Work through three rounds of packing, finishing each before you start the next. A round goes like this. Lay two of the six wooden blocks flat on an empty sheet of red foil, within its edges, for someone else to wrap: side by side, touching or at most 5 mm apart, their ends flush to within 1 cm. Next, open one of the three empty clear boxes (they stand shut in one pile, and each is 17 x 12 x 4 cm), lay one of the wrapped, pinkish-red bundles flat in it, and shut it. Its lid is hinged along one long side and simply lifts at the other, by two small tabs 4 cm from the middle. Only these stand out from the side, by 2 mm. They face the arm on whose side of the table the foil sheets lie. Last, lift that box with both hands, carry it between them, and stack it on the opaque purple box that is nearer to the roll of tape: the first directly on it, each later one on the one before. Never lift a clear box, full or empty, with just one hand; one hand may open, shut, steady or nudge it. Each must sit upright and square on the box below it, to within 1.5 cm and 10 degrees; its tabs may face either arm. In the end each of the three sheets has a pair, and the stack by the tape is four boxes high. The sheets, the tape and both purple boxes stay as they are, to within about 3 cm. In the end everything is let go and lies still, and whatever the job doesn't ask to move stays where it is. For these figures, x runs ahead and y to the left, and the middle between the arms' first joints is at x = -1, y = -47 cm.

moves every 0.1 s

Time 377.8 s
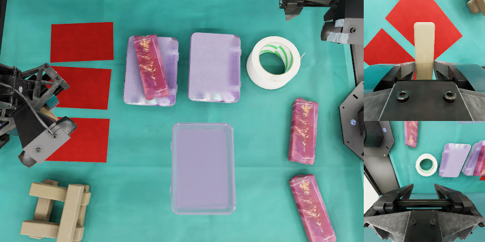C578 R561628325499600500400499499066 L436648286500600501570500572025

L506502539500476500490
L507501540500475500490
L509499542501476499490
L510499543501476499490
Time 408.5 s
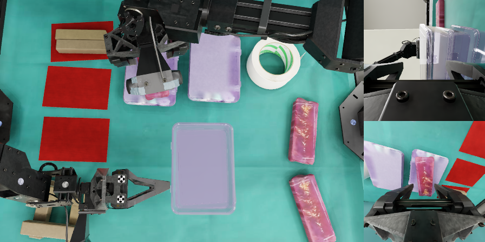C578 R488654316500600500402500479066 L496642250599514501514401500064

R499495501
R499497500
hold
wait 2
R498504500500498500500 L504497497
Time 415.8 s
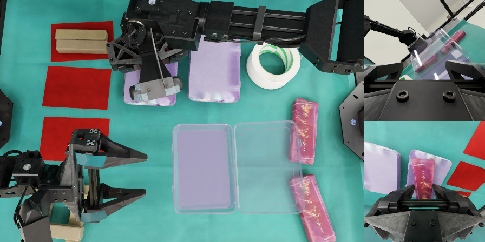C578 R488660315501600500403501477054 L488626255599514501508436576064

R501458495 L497515512482496504500
R500448494 L499514510485496504500
R499444493501500503490 L499515508487496504500
R499459493 L500510507492497503500
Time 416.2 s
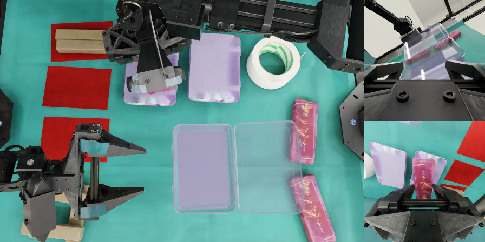C578 R489648315502600500403501477054 L487630256598518501508452587064

R502463485501501503490 L501511506491497503500
R506462478501502502490 L501513507488496504500
R507460476501502502490 L501514507488496504500
R511471468500503502490 L502515507489496504500
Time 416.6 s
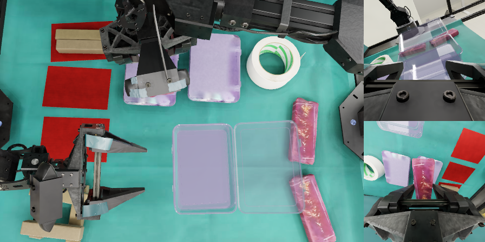C578 R491638309501600500402501480054 L487634257597523501507465593064

R515481464500504501490 L502516506488496504500
R517485460500504501490 L502515505488496505500
R518490458500504501490 L502515505488495505500
R519494457500504501490 L503514505488495504500
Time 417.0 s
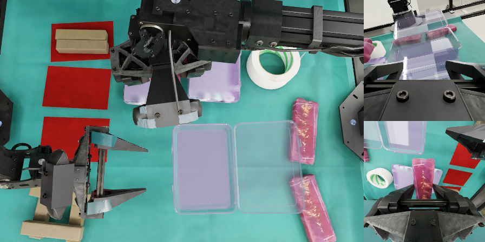C578 R496634297501600500401501486054 L487640257596529501505480598064

R519495458500504501490 L504513505487495504500
R513496470500503501490 L504507504492496502500
R513497470500502501490 L505507504493496502500
R516498468500503501490 L506507503491496502500
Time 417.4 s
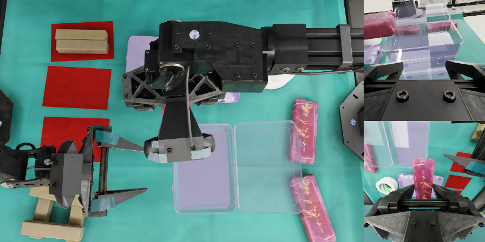C578 R501634287500600501400500491054 L487644257594534501502492600064

R519497460500504501490 L505509503489495503500
R513497469 L505504503493496502500
R514498469500501501490 L505500503497498500500
R516498468500503500490 L504498503
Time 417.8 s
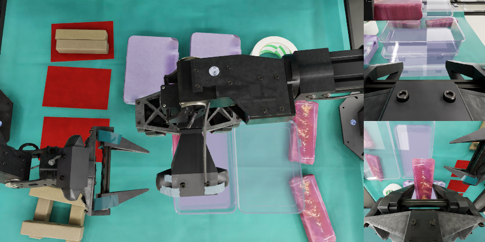C578 R506634276500600501400500495054 L487647257593537501499499600064

R519498461500503500490 L505497504
R514498469 L504497504
R514503469500501501490 L504497503
R515507470 L504497502
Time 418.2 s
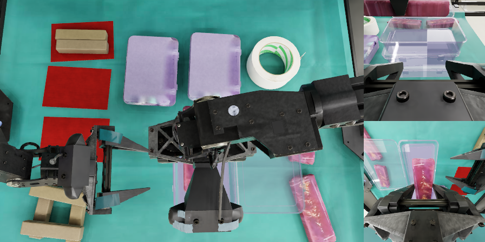C578 R510634266500600501400500498054 L488647258593536501499500600064

R515508470500502501490 L503497501
R510516477 L502498502
R505522489
R502518496
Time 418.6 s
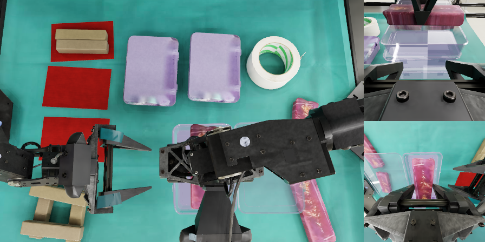C578 R513639259499600501400499499054 L489646258593536502498500600064

R502519498
R502520497
R502522498
R502518498
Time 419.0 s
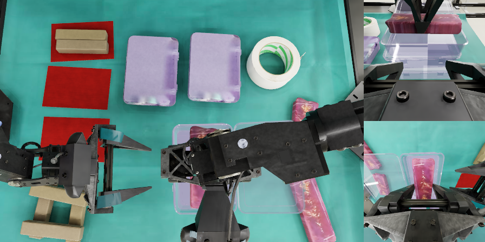C578 R513643259498600500400498499054 L489646258593536502498500600064

R502516498
R502516498
R502516498
R502516498
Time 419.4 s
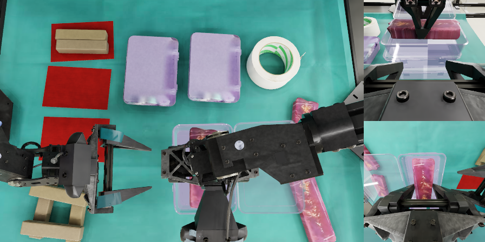C578 R513646259498600500400498499054 L489646258593536502498500600064

R503517498
R502515497
R502513498
R502509498
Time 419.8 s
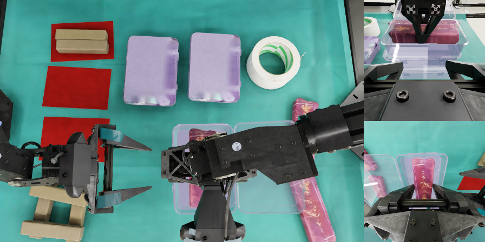C578 R513649259498600500400498499054 L489646258593536502498500600064

R503508498
R503508498
R503508498
R502508498
R502505497
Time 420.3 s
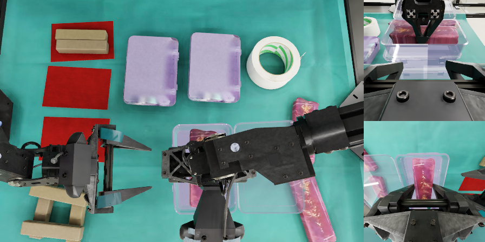C578 R513650259499600501400499500054 L489646258593536502498500600064

R501502498
R501502499
hold
hold
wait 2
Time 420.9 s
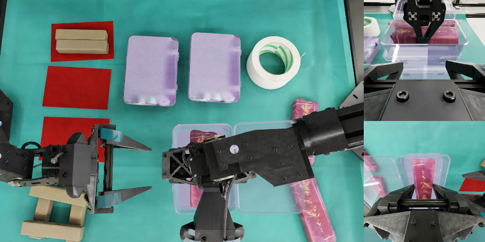C578 R514650259499600501400499499054 L489646258593536502498500600064

R500500499500500500514
R500500500500500499510
R500500500500500499508
hold
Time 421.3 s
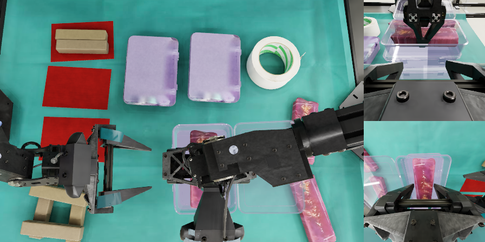C578 R514651259500600501400500499062 L489646258593536502498500600064

hold
R499498499
R499484500
R498468500
R504452500500500503500
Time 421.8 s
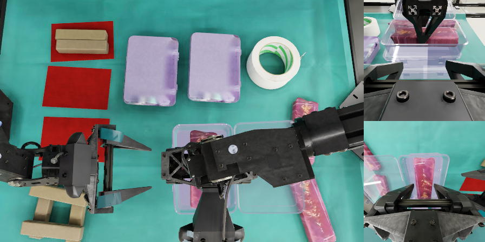C578 R514646259502600501400502500062 L489646258593536502498500600064

R510441500500500506500
R522452500500500512500
R532470500501500514500
R539484501501500515500
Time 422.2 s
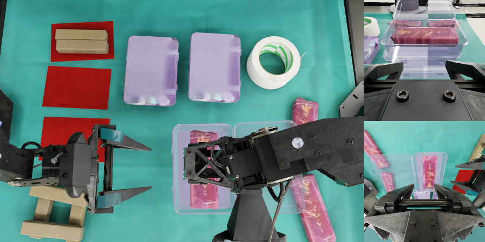C578 R522632259490599502401490500062 L489646258593536502498500600064

R527492501501500510500
R528495502500500511500
R533497503500500512500
R540495503500500514500
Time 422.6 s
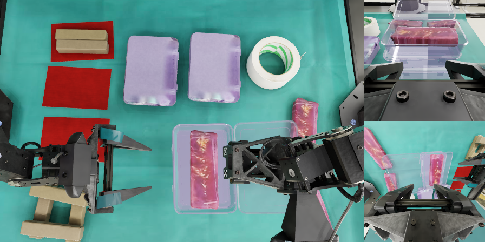C578 R533630259476597502403476500062 L489646258593536502498500600064

R529497501501499510500
R529499502501499510500
R534499503500500512500
R540498502500499514500
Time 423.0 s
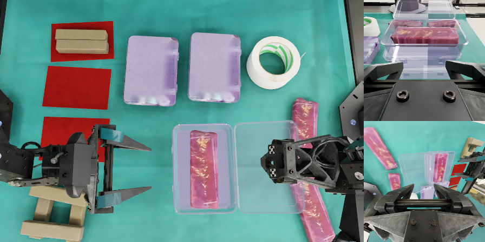C578 R545628259462592502408462500062 L489646258593536502498500600064

R528500502500499510500
R524512502500499511500
R524524503500500513500
R515534501501498512500
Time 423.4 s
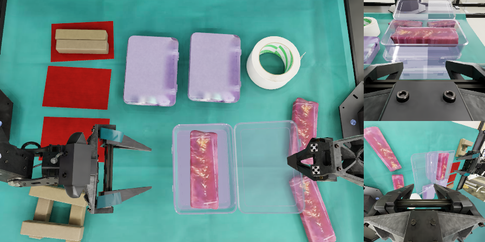C578 R554631259448586501414448502062 L489646258593536502498500600064

R503541500501497509500
R488532501502498505500
R480521501502499503500
R479497503
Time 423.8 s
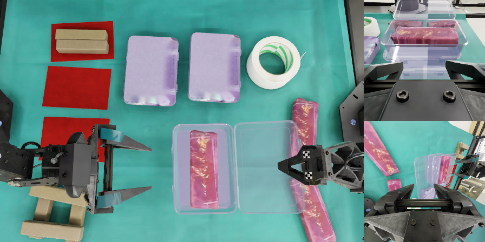C578 R551639258442582499418442499062 L489646258593536502498500600064

R480476504
R478460501
R476455501
R469458501
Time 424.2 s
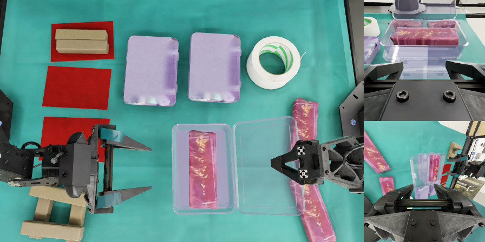C578 R544626258442581500419442498063 L489646258593536502498500600064

R463462501
R459471502
R458478501
R465486501
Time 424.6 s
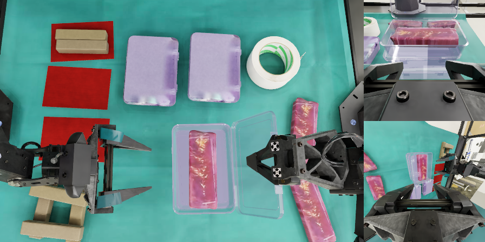C578 R531616258442581500419442499063 L489646258593536502498500600064

R465493502
R466497501
R467498502
R473499502
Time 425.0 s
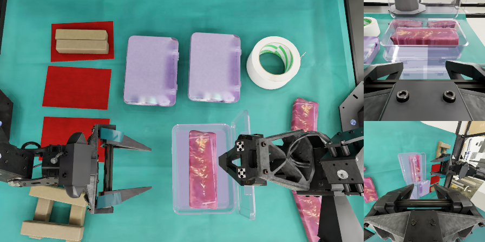C578 R521615258443582500418443499063 L489646258593536502498500600064

R477500502
R480501502
R483501502
R485501503
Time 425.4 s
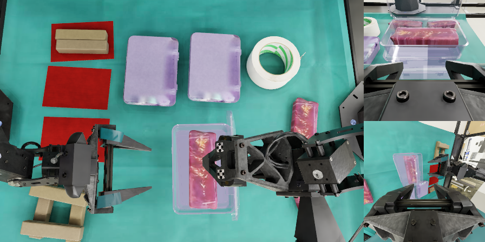C578 R516615258443582500418443499063 L489646258593536502498500600064

R486500503
R487501503
R487500503
R488500503
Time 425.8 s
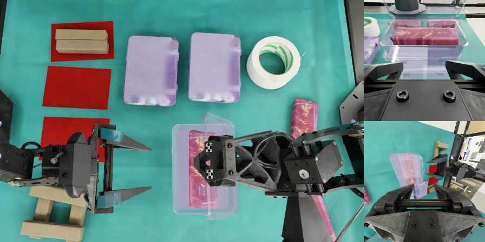C578 R513616258443582500418443499063 L489646258593536502498500600064

R490500503
R493499503
R495499503
R495499503
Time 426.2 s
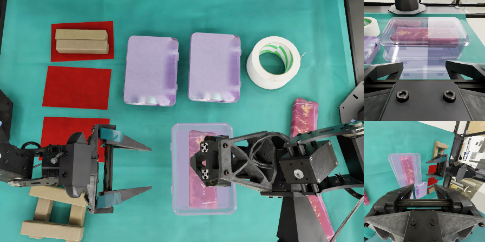C578 R512616258443582500418443499063 L489646258593536502498500600064

R495499502
R497499503
R498500502
hold
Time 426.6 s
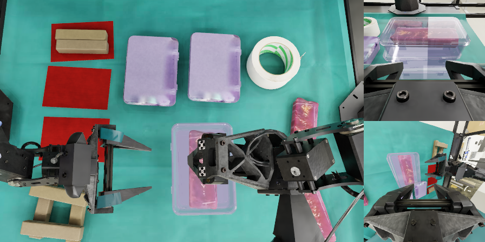C578 R511616259442582501418442500063 L489646258593536502498500600064

hold
hold
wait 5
R511510500500500500490 L502502499
R521520501500500500490 L505503500
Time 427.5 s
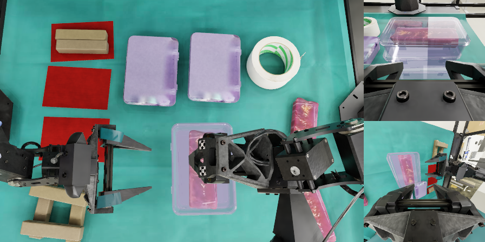C578 R512618259442581501419442500057 L489646258593536502498500600064

R531528501500500500477 L507503499
R535529498500499500482 L509505500
R535529497500499499489 L509505502
R534529498500499499481 L509505501
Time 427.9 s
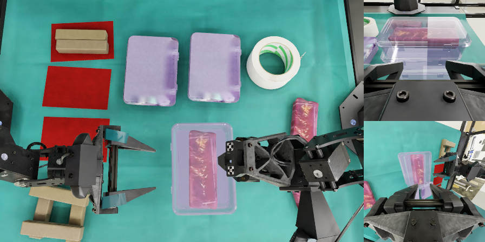C578 R522627259442581501418442500033 L491647258593535501498500600064

R534532500500499499482 L509505501
R533531500500499500490 L508505501
R522535500500499500488 L509505501
R512536499501499500488 L509504501
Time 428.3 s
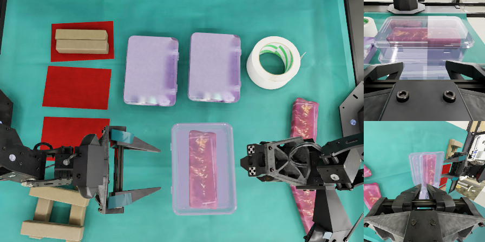C578 R530637259441581500419441501011 L493648258593536501499500600064

R507536500501499499494 L508505501
R506526499 L505503501
R503522499501499498494 L505504501
R499521500501500498494 L505503501
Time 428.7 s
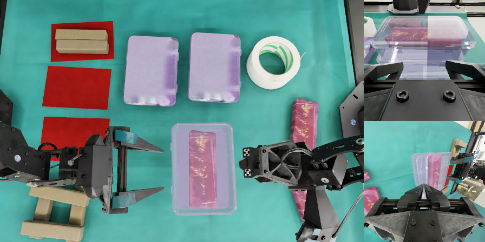C578 R530644259441581500419441500000 L494649258593536501499500600064

R499522500 L505503501
R499519501 L505503501
R501517502 L505503501
R503515503 L504503501
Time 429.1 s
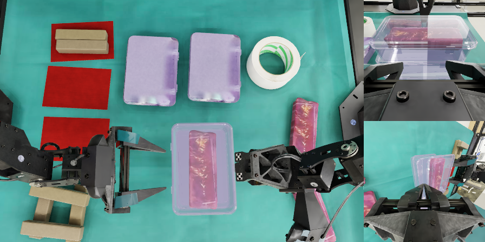C578 R528648258441581500419441499000 L495649258593536501499500600064

R501510504 L506501500
R500508504 L508501501
R499506503 L508500501
R497503502 L508501501
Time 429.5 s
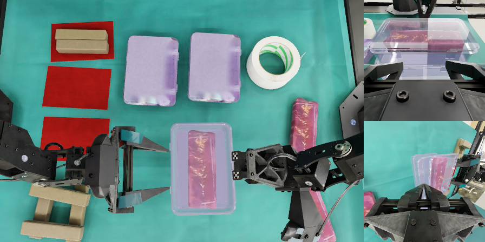C578 R527650258442581500419442499000 L497649258594535502498500600064

R498502501 L506501501
R498502501 L506501501
R497500502 L505502501
R497500502 L506501501
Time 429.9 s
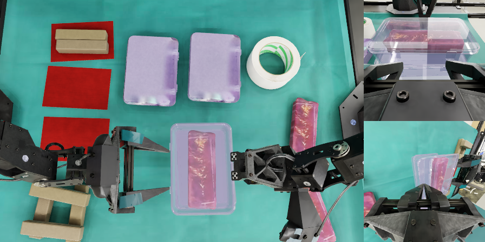C578 R527650258443582500418443499000 L497649258593536501498500600064

R497500502 L505501501
R497500502 L505501501
R497500502 L506500501
R497499502 L505500501
R497499502 L505501501
R497499502 L505500501
R498500502 L506500501
R498499502 L505500501
R498500502 L505501501
R498500502 L505501501
R497499502 L505500502
R498500502 L505500501
R498487507 L506486505
R498474510 L507472509
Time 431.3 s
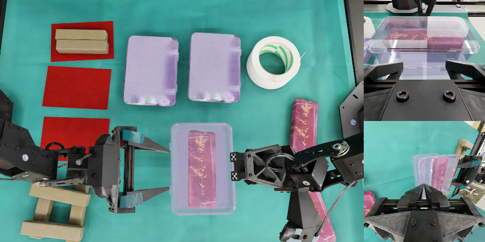C578 R528649259444583500418444497000 L497648259593537501499500600064

R500471523 L509467523500500500500
R502475532499503501500 L511468533
R502483530499504501500 L510476530
R502489534499504502500 L511483533
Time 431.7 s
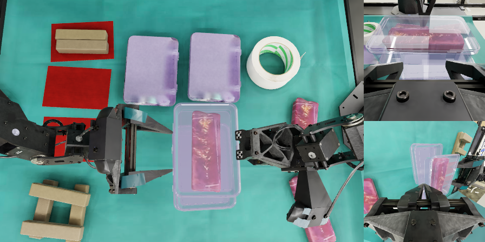C578 R529643267445583501417445499000 L499642267592539501499500600064

R503494537499502503500 L512487537500501498500
R502495536499503503500 L511490535
R502495536499503503500 L511490536502502498500
R503495536498503503500 L512490537502502497500
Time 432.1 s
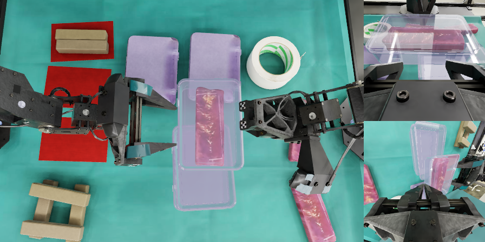C578 R531642279445583502417445499000 L501642279592540500500501600064

R502495532498503503500 L512489532502502497500
R504497533498504503500 L512490533502502497500
R505499534499503502500 L514491534501503498500
R504499530499503502500 L514493531
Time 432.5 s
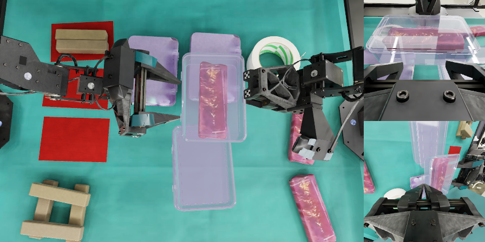C578 R533642292444583503417444501000 L502641292592540499501501600065

R504498533499504502500 L513494533502502498500
R506498533498503502500 L514493533502503498500
R505498529498503502500 L514492529501503498500
R505502530498504502500 L514497531501503498500
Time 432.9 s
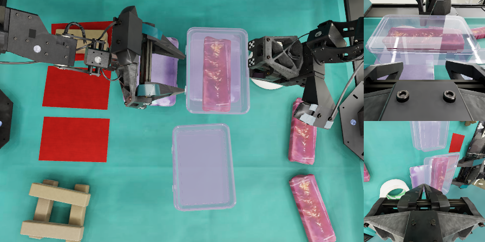C578 R535641304443582505418443502000 L505640304591541498502500600065

R504506527498502501500 L513502527501503498500
R503508522 L512502522501503498500
R501513514497503501500 L511506513501502498500
R500517508 L509510508
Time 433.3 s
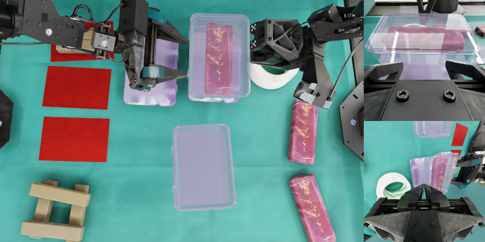C578 R537644312443582505418443503000 L506644313591541498503500600065

R500519505 L509510504
R500514503 L509506503
R500513501 L510503501500502498500
R501512501 L509502500
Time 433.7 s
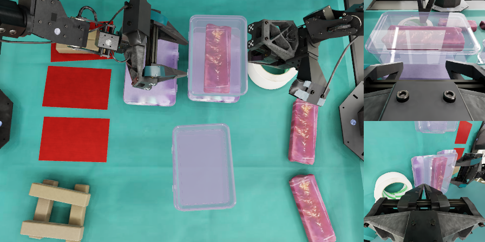C578 R537649314442582505418442504000 L506649315591542497503500600065

R500511499 L509502499
R501511499 L509501497500502497500
R500511498 L510501498501501497500
R500510500 L509501498
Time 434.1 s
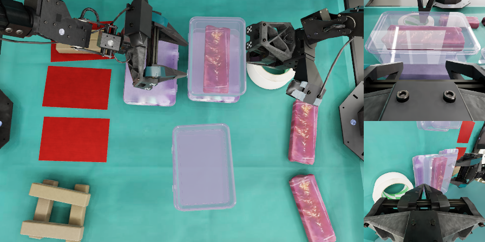C578 R537652315442582505418442504000 L506652316590543497503500600065

R501509498 L509499497501502497500
R501506497 L509495496500502497500
R501503497 L509493496501502497500
R500503497 L510492496501502497500
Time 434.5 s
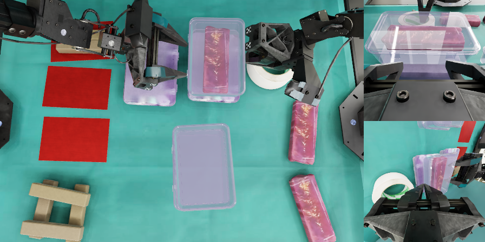C578 R537653315442581505419442504000 L506653316590543497503500600065

R500503496 L509492495500501497500
R501503496 L510491496500501497500
R501502497 L509492495500502497500
R501502497 L510492495501502497500
R501502496 L509492495501502497500
R501502496 L510492496500501497500
R501502496 L509492495500501497500
R501502497 L509492495500501497500
R501502496 L509492495500501497500
R500502496 L509492494500502497500
R501502496 L509492495500501497500
R501502495 L509493495501502497500
R501503495 L509492495501502497500
R501507494 L510497493500502497500
R502511493 L510502493500501497500
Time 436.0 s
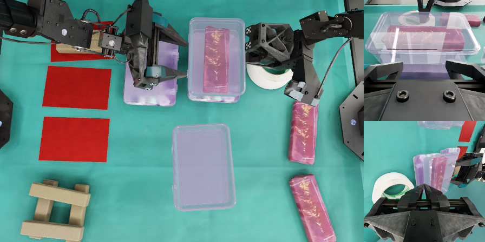C578 R537654315442581506419442505000 L506654316590542497503500600065

R502515493 L511505492501502497500
R501515493 L511506491500501497500
R501514493 L510505492500502497500
R501513492 L510505492500502497500
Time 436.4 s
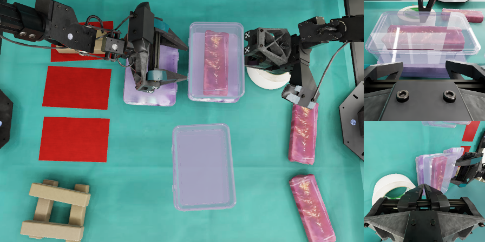C578 R537658315442581506419442504000 L507658316591542498502500600065

R501511492 L509503492501502497500
R500509493 L509502492501502497500
R500506494 L508501493
R500505495 L507501494
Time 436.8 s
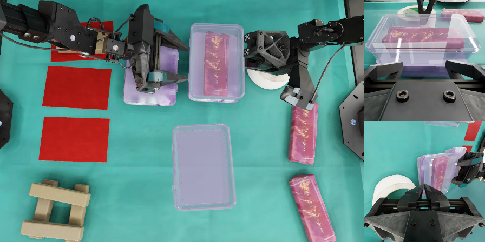C578 R538660315442581506419442505000 L507659316591541498503500600065

R500503497 L505502497
R500501499 L503502498
R501500499 L502500499
R502500501 L499499501
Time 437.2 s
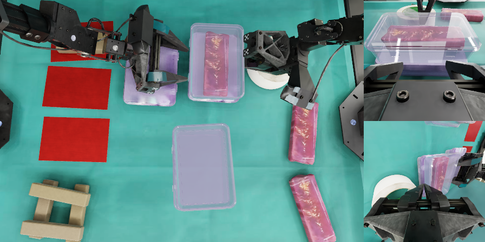C578 R538660315442582505419442504000 L507660316591540497504500600065

R503500501
R505500500 L496500500
R508501498 L494500500
R509501496 L493501501
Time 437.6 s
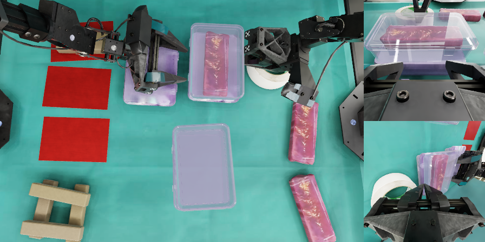C578 R538659317442581506419441505000 L506660316592540496505500600065

R508503495 L495500502
R508505495 L497499502
R507504495 L498498501
R507505494 L498498502
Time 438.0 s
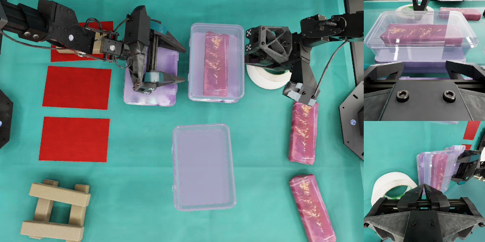C578 R538659317442581506419441505000 L506660316591540495505500600065

R506504494 L498499501
R504503496 L498498501
R503502497 L500497502
R502501499 L500498501
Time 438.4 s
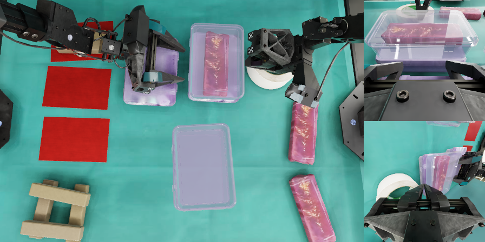C578 R540660316442582505419442505000 L505660316591540496505500600065

hold
hold
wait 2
R505487500 L489492501500497500500
R510474499 L477486502500495500500
